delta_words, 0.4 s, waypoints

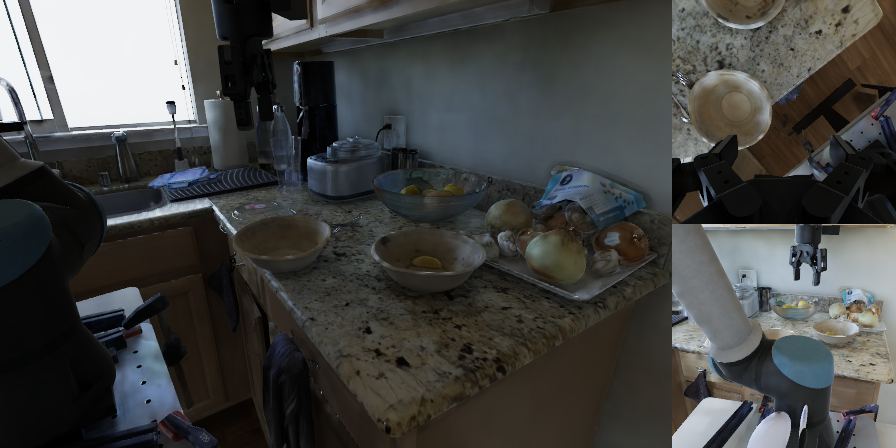R -118 47 552, 1 100 3, -15 3 -99, 85. Camera 350, -1 36 93, 100 4 0

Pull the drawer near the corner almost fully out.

R left 95 down 89 away 94 tipaway 6 cw 15 tipright 5
